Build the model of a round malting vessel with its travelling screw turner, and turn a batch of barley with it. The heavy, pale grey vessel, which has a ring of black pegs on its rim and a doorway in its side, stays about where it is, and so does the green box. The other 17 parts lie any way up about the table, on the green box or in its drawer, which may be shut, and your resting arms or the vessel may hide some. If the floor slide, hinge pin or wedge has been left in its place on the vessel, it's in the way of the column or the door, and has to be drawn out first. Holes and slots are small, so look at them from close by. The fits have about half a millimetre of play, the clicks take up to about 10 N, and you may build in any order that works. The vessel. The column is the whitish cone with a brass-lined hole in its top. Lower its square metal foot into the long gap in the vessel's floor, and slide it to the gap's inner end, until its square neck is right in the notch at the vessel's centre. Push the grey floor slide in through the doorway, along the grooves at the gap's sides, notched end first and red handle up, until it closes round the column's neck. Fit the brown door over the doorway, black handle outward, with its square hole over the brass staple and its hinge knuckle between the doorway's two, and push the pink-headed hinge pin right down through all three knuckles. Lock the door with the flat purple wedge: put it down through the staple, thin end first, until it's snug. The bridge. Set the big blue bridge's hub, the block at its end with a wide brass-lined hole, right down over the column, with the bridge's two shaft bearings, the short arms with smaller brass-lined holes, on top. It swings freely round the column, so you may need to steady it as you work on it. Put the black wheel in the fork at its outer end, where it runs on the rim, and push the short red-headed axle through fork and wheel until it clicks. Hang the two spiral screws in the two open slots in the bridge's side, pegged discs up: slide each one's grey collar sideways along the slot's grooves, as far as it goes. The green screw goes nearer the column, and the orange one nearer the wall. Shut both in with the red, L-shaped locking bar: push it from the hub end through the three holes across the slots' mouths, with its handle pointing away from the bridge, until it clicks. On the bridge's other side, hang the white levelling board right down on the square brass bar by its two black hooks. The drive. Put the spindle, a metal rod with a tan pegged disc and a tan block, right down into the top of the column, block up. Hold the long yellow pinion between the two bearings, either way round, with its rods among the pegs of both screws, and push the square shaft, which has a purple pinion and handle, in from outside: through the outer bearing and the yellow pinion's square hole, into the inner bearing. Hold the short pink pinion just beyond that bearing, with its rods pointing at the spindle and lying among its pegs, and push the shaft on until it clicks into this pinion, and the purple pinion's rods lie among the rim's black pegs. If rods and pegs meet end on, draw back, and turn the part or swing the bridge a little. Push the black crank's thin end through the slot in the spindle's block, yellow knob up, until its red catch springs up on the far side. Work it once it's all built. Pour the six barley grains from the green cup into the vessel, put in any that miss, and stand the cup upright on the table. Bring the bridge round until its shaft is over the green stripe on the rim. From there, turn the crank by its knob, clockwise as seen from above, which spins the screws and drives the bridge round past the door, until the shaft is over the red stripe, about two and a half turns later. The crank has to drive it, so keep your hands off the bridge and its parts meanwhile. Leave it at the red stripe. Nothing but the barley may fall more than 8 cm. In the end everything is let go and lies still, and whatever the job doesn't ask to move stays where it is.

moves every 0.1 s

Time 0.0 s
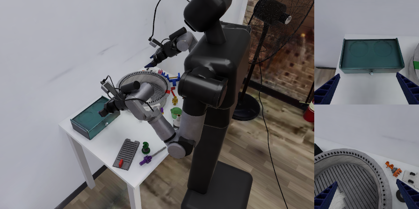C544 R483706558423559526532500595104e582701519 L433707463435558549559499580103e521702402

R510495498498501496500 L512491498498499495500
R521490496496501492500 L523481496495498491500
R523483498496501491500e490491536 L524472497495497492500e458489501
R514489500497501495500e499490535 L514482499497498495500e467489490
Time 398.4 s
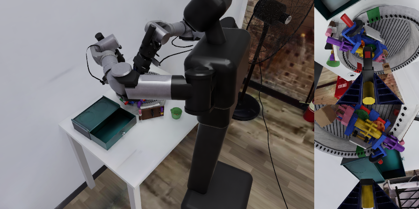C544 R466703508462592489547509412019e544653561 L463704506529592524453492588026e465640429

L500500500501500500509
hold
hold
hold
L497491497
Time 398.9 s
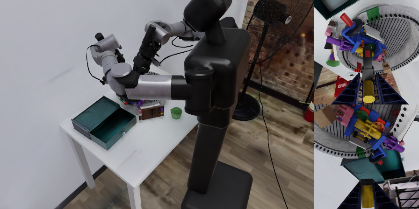C544 R466703508462592489547509412020e544653561 L462704506529592525453491588030e465640428

L494482495
L492476495
L492477494
L495486496
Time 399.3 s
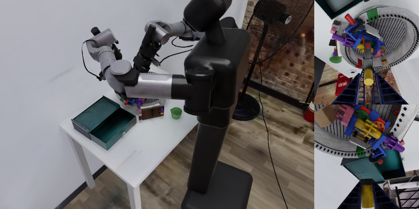C544 R466703508462592489547509412020e544653561 L460695504529592525453491588030e465636427

L498496499
hold
hold
R507483511498498501490 L508489506502497505500
R513465522496495503490 L516477512505493510500
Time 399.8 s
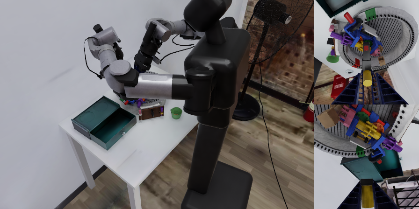C544 R468698510461591486549508413020e547652564 L461692506523593528449487585030e464634424

R514471530494494505490 L520481513507494511500
R516486529494494505490 L518491511506495510500
R517494529494495504490 L516497509504496509500
R517499528494495504490e542507512 L515500508504496509500
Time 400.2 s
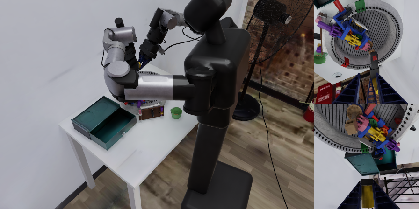C544 R475692522457587475558505419020e564649572 L467688511507592538444472578030e463631418

R518505531494495504490e543510508 L515501509505495509500
R517507530494495504490 L515502508505495508500
R516512530494496504490 L515503508504495508500
R516517528494496503490 L515505508504495509500
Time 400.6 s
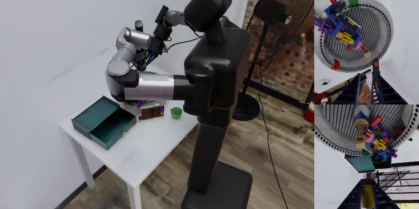C544 R482695533454581463565503424020e579652574 L472688514491589544441460570030e463630417

R516518528494496502490 L517505509504496509500e501506509
R513519526495497503490 L517507509504496508500e501509513
R513523526495497503490 L517509510505495508500
R513524523495497502490 L516511508504495508500
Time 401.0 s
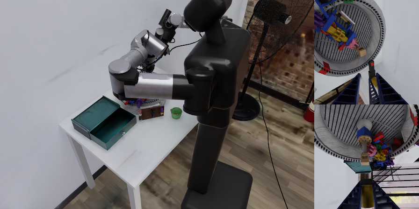C544 R488704543453576455571502430020e587657572 L478691519476584550441447561030e464633423

R511527519496498502490 L517512508504496508500
R509528515496498502490 L516513508504495508500
R509527513496498501490 L515514506503496507500
R505518509 L510510504501498505500
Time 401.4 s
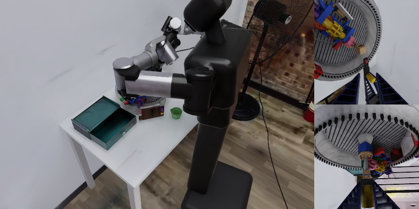C544 R491713549453573450574501433020e589662570 L483695522465578552443438554030e466637431

R501511503 L508511503501498504500
R499509499498499500490 L507513505502497504500
R499509499e496510495 L508515503501498503500e507518512
R499506499 L505512502501498503500e506516509
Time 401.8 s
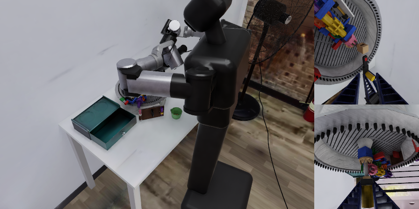C544 R491718550454572448574500433020e587665568 L486699524459574553445433550030e469642437

R499504500 L504510501501498502500
R500504500 L503508501501498502500
R500504499 L502507501
R500505499499500501490 L503507501500499501500
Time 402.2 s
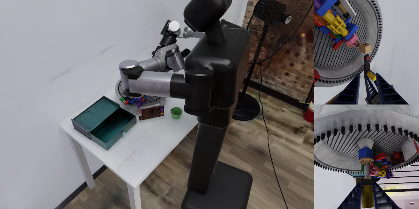C544 R491719550453572448574500433020e587666568 L487702524455572553446431547030e470645440

R500505499 L502506501501499502500
R500504499 L503506501
R499502499 L502505500500499501500
L500503500
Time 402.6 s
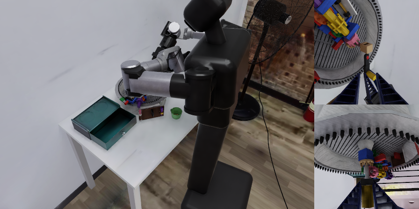C544 R491721549453571448574500433020e587667567 L488704525453570553446429546030e472647441

hold
hold
hold
R499500498501501499490
R499500496502502498490
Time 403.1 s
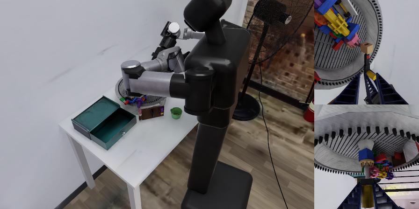C544 R490721549453572448574500432020e587667567 L488704525453570553446429546030e472647442

R500500496502502498490
R501501498
hold
hold
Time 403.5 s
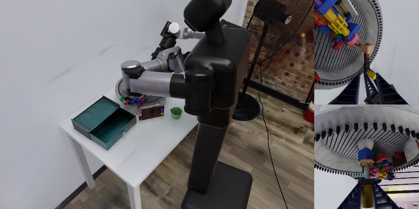C544 R490721548453573450573500431020e587667568 L488704525453570553446429546030e472647442

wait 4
R499500498
R497500496
R497500496
R495499496
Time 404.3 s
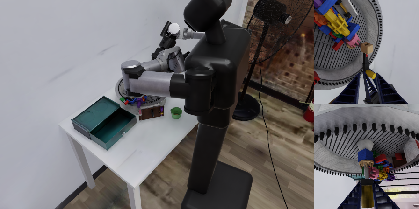C544 R490721547454574451572500431020e587667568 L488704525453570553446429546030e472647442

R495499495
R495498495
R496498496
R497498496
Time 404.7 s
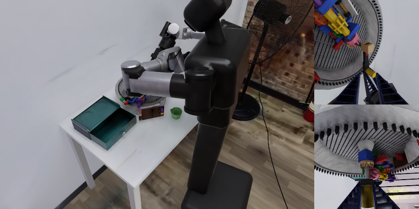C544 R489721547454574451572500431020e587667568 L488704525453570553446429546030e472647442

R497498496
R497498496
R497498496
R497498496
R497498495
R497498495
R497498496
R497498496
R497498496
R497497496
R497497495
R499497497
R500497499
R501497500
R502497502
R502498504
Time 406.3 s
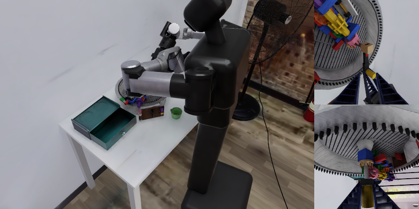C544 R490721547453573451573500431020e587667568 L488704525453570553446429546030e472647442

R502499504
R501498502
hold
hold
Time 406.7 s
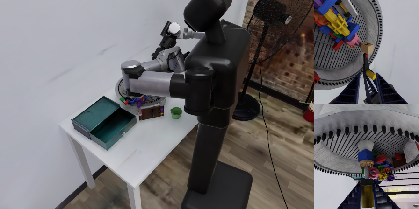C544 R490721548453574451572500431020e588666568 L488704525453570553446429546030e472647442

hold
R499498499499499501490
R499498498498499501490
R498498498
R498498498
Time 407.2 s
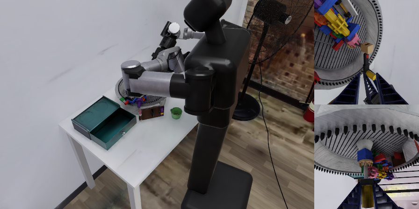C544 R490720548453572449573499432020e587667568 L488704525453570553446429546030e472647442

R498499499
R499499499
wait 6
R498500498
R496500497
R496500496
R496501496
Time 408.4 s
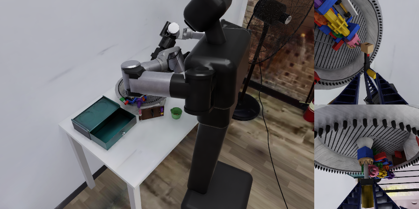C544 R489720547453572449573499432020e586667567 L488704525453570553446429546030e472647442

R497500497
R498500498
hold
hold
R497500497
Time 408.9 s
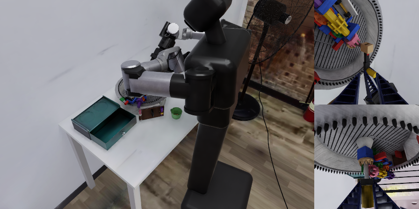C544 R488720546453572449573499432020e586667567 L488704525453570553446429546030e472647442

R494500494
R493500492
R493499492
R494499493
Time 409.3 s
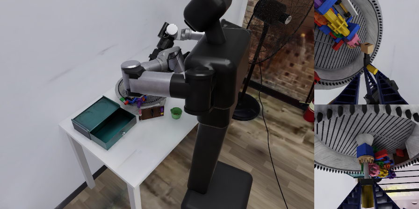C544 R486720544453572449573499432020e584668567 L488704525453570553446429546030e472647442

R494500493
R494501493
R495501494
R497501495499500500490
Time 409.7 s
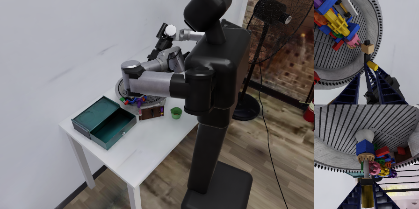C544 R484720541453572449573499432020e582668567 L488704525453570553446429546030e472647442

R497501496
R496501496
R496501494
R498501495
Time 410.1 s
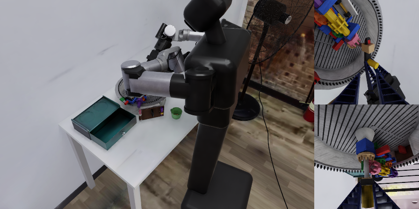C544 R482720540453572449573499431020e581669566 L488704525453570553446429546030e472647442

R499501496
R499501496
R499501496
R499501496
R499501497
R499501497
R499501496
R499501496
R499501496
R499501496
R499501496
R499501496
R499501497
R498502496
R498503496
R498502496
R498502496
R500502497
R501503499
R501503500
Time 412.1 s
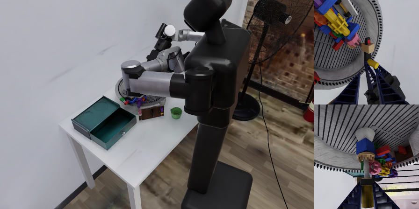C544 R482720540453572449573499432019e581669566 L488704525453570553446429546030e472647442

R501502499
R501502499
R501502499
R501502499
R501502499
R501502499
R501502499
R501502499
R501502499
R501502499
R501502499
R501502499
R501502499
R500501499
R500499499
R500500499500499500514
